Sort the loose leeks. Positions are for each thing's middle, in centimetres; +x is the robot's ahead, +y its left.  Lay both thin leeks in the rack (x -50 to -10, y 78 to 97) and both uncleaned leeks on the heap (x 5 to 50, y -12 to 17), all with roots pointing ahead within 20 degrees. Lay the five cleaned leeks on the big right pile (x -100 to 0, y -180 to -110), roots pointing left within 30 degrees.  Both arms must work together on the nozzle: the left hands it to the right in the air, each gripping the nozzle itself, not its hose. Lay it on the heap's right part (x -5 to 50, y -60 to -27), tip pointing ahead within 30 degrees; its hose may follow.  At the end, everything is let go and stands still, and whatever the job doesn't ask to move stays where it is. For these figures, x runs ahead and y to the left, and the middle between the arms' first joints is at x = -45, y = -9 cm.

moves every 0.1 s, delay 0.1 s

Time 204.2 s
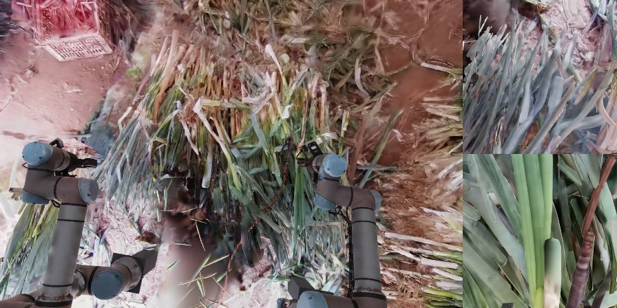C580 R581833299494598517401491514052 L345805287500600499401499490088

R500558496499496502500
R501568496499496502500
R500570499500497502500
R499568501
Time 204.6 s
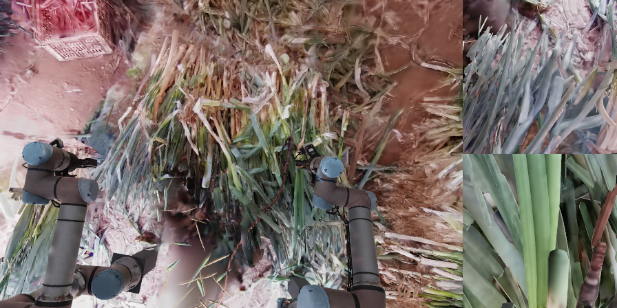C580 R581845299492598517401490512052 L345805287500600499401499490088

R498557503
R498547503
R498536503
R498529502
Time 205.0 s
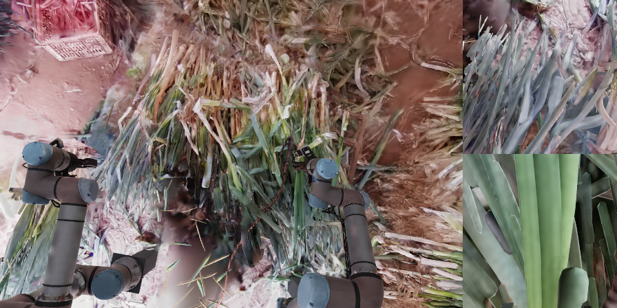C580 R580859299491598517401489510052 L345805287500600499401499490088

R498522501
R498517501
R498512500
R499508499
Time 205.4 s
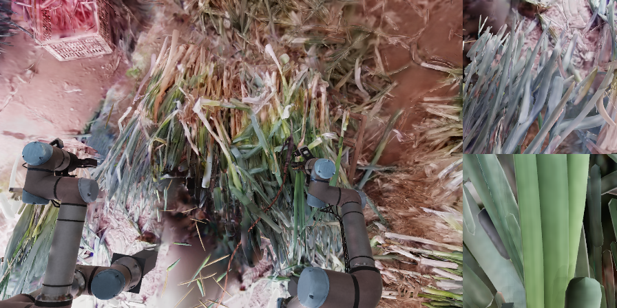C580 R580865300491598517401489510052 L345805287500600499401499490088

R499505499499500500460
R499503499499500500460
R500502499499500500460
hold
